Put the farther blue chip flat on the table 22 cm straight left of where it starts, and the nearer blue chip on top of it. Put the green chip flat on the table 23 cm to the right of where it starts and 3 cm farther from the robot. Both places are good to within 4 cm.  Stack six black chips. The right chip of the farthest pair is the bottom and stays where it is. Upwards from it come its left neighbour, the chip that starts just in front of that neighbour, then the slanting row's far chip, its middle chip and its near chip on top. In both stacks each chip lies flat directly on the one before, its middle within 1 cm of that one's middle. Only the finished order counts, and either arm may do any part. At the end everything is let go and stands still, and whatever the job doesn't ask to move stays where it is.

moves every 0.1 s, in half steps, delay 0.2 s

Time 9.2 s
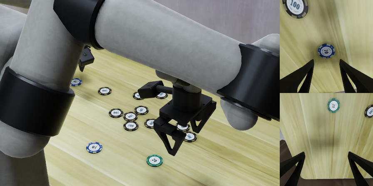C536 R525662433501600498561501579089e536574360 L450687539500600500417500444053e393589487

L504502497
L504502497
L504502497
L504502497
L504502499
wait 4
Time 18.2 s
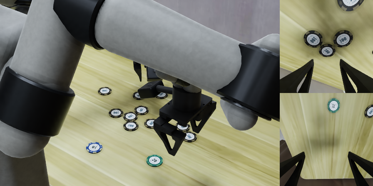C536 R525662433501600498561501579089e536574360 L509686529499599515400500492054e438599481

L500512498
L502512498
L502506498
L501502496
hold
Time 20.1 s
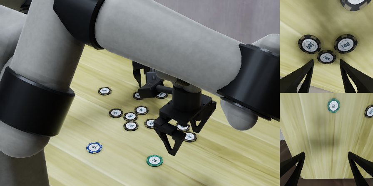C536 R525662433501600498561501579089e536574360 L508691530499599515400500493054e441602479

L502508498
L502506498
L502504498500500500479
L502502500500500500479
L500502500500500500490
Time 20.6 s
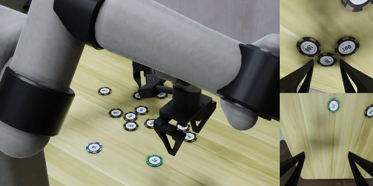C536 R525662433501600498561501579089e536574360 L509693529499599515400500493043e442602479

L500502500500500500495
L500502500500500500495
L500502500500500500495
L501490504500500500505
L501480508
L505462503500498500500
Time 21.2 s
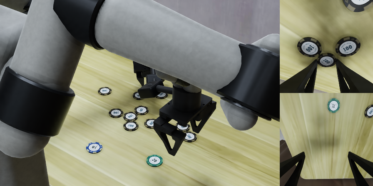C536 R525662433501600498561501579089e536574360 L509693529499599515400500493039e442602479

L508446499
L515450491502494502500
L516464487502494502500
L515478481502496502500
L506488489
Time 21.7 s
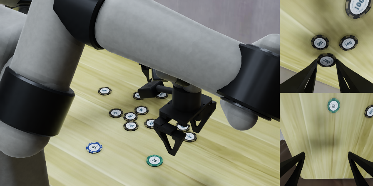C536 R525662433501600498561501579089e536574360 L514683526500599514400502491039e440599480

L503496493
L503502493501494504500
L506504491501496504500
L510502486
L504506491
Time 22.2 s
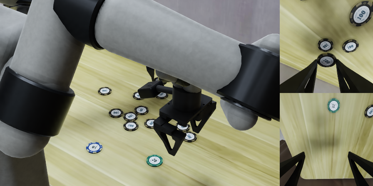C536 R525662433501600498561501579089e536574360 L516682523500599514401501488039e440598480

L496510499
L496512501
L498512502
L500510500
L504504499
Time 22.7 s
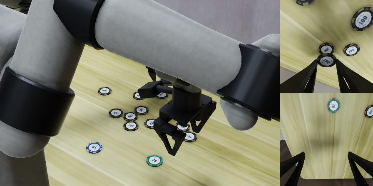C536 R525662433501600498561501579089e536574360 L516685522498599515401500488039e441599479

L504498499
L504498499
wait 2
L502496502
hold
L502504502
L502512500
L502516498
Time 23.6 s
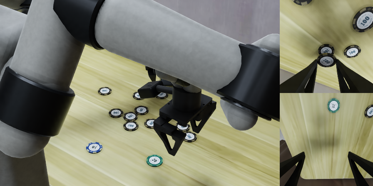C536 R525662433501600498561501579089e536574360 L517685522498599515401500488039e442600478

L499520496
Re496482509 L500518498
Re496480509 L500516498
R505496507 L500512498
R500496510 L500510498
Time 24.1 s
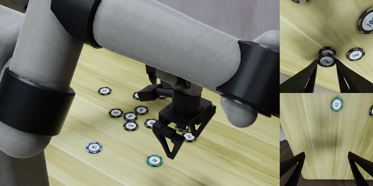C536 R524664430500600495562504578089e535573360 L517689522498599515401500488039e444601477

R496502499 L500508498
R498502498 L500506498
Re496482509 L500504498
R499502496e496480509 L500504500
R504498501 L498504500
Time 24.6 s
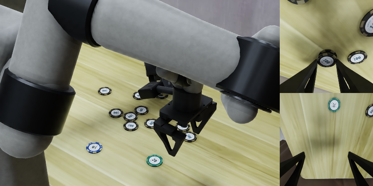C536 R524663433500600497561502579089e535572361 L517691522498599515401500488039e445602476

L498504498
L498504498498500500527
L498504500498498500527
R493508507500500500465 L502490502500498500518
R483516519502498500465e503504530 L505478503
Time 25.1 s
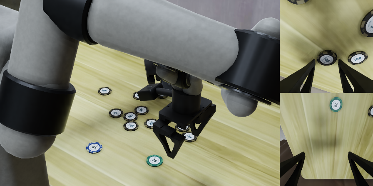C536 R525663432501600497561502579089e535571363 L517691522498599514401500487062e445601477

R469532532502498502479e509524549 L492472501496488499489
R466542539 L473466507494472499489
R463548543 L449478509494468501494
R458556538 L439488511494472503500
R465548533500498502500 L443492508494478503500
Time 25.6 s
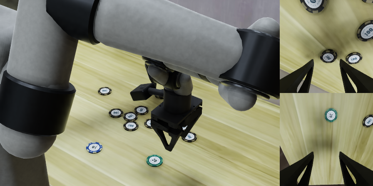C536 R519670441501600499560500580053e537577372 L516685519501600509403503475053e439600480

R471542530 L448496507494478501500
R478540524 L458498504496478501500
R482536522 L462500503496480503500
R484526513 L470502501496486503500
R490522510500500500500 L474504503496484501500
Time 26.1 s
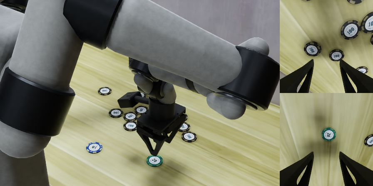C536 R512681449500600499559501581053e537588382 L506684520500600505410502457053e428599484

R494520509 L476506502494480501500
R495520507 L478508502494482499500
R495516507502500500500 L482506499496486499500
R498514502 L486508503498492500500
R500514498 L495508505
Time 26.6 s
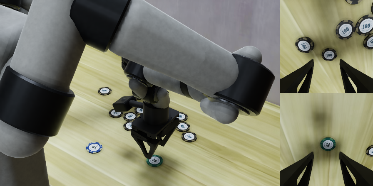C536 R510685451500600500559500581053e536593385 L502685519500600501416501446053e425600485

R502514498 L497512505
R500514500 L497514505
R500514500 L500512502
R498510498 L504504501
R500504498 L503500504
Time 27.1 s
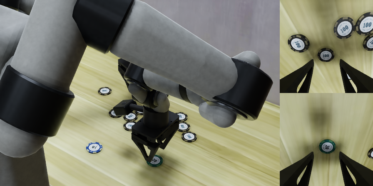C536 R510688451500600500559500581053e536595386 L500688519500600500417500444053e424601485

L501498504
L501498506
L501498506
L501498504
hold
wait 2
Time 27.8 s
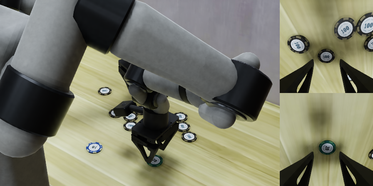C536 R510688451500600500559500580053e536595386 L501688520500600501417500444054e425601485

R500508502 L501506504
R501514504 L501512504
R498518502 L500518500
R498520502 L502520498
R498518500 L502516498
R498514498 L502512498
R498510500 L502510498
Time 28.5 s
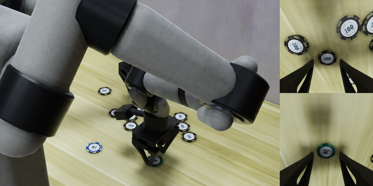C536 R510692452500600500559500580053e535597387 L501692521500600501417500444054e426603484

R498508500 L502508498
R500506500500500500480 L502504498500500500479
R498502500498500502480 L502502498500500500479
R500500500500500500489 L500500500500500500490
R500500500500500500494 L500500500500500500494
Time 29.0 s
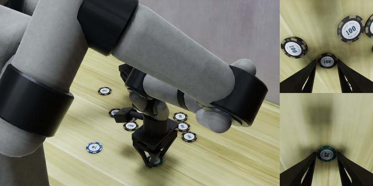C536 R510693452500600500559500580039e535598387 L501693520500600501417500444039e426604484

R500500500500500500494 L500500500500500500494
R500500500500500500494 L500500500500500500494
R500490500500500500504 L502490502500500500504
R500478500 L502478502
R519468490 L500474502
R531462482500504500500 L500470502
R561472466498508498500 L495476505
R568480463498506500500 L498478502
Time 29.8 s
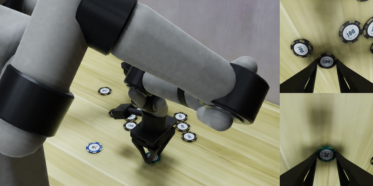C536 R511689451500600501559500581039e536595385 L503689520502600501417502445039e426602484

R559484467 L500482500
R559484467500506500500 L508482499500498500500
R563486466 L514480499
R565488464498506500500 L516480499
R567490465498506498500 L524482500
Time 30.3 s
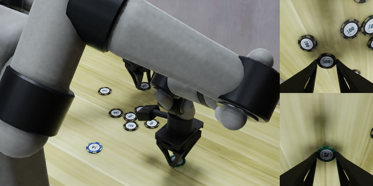C536 R526687443498600501562500579039e538587376 L504685521501600502417502444039e427600484

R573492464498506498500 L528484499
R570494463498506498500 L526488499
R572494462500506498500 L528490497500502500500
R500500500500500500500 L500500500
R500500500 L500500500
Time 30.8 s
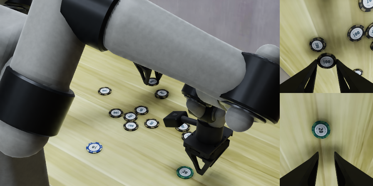C536 R540686436498600501564500577032e538582369 L511681522502600502418503443039e432599483

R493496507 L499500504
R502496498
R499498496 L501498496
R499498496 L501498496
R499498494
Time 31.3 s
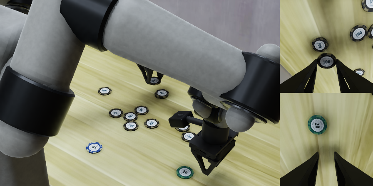C536 R541686437499600501564500577032e538582368 L511681522502600502418503443039e433599483

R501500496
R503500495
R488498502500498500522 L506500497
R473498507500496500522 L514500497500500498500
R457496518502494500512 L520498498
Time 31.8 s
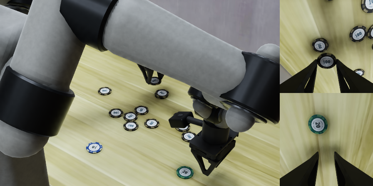C536 R541686437499600501564500577041e538582368 L511681522501600502418502443039e434599482

R455496518 L520498498
R453496523502494500500 L518500499
R473496519 L512500500
R478498514 L510500500
R480500514502496498500 L510502500
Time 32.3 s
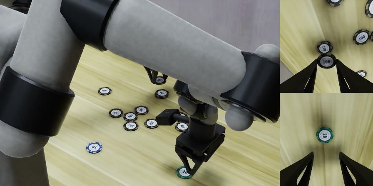C536 R533685439499600500562501579053e538583370 L515681522503600502417503444039e437599481

R474500515 L512502500
R476500515 L511502496500502498500
R488504510 L508506497
R491510506 L502510500
R495512505 L502512502
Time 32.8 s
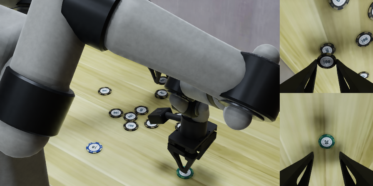C536 R530685441500600500561500580053e538584372 L517681522503600502417503444039e439600480

R495512505 L502512502
R496514503 L504512501
R496510503 L504508501
R496506503 L504502501
R498504502 L504500501
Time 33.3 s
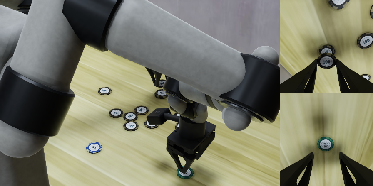C536 R529687441500600501560500580053e538585373 L517684521502600502417503444039e440601480

R498504502 L504500501
R498504502 L504500501
R498504502 L504500501
R498504500
hold
hold
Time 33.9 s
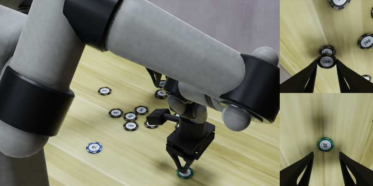C536 R529687442500600501560499580053e538586373 L517684521503600502417504444039e440601479

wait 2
R496508503500498500500
R492516503
R490522502
R490524500
R496520499
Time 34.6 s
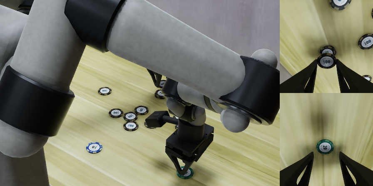C536 R528690442500600501560499580053e538587374 L517684522503600502417504444039e440601479

R496516499
R498510500
R498508502
R498504502500500502480
R498502502500500502480
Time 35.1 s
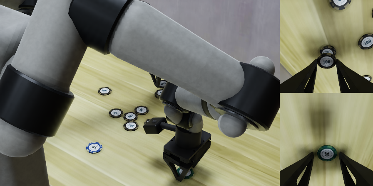C536 R528693442500600501560499580053e538590375 L517684522503600502417504444039e440601479

R501498504502498500488
R500498502502500500495
R500500502500500500495
R500498500500500500494
R498488500500500502504
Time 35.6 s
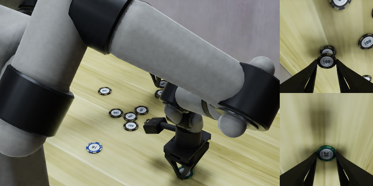C536 R528693442500600501559499580039e538589374 L517684522503600502417504444039e440601479

R498478500
R515466493
R532458484
R558464473
R565474468
R560482471
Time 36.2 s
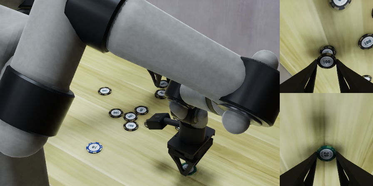C536 R532688439499600501558500581039e538585371 L517684522503600502417504444039e440601479

R570488469
R572488473
R574488470
R568494469
R560496475
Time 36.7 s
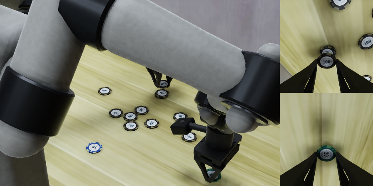C536 R546687432498600500558501581039e537580365 L517684522503600502417504444039e440601479

R551498476
R537498481
R527504483
R524504485
R524502487
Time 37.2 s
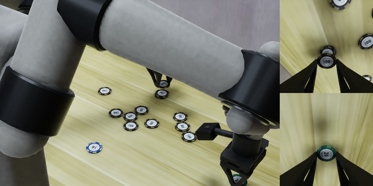C536 R557687428499600501558500581039e537578363 L517684522503600502417504444039e440601479

R520502488
R515500493
R507502495
R506504497
R504508499
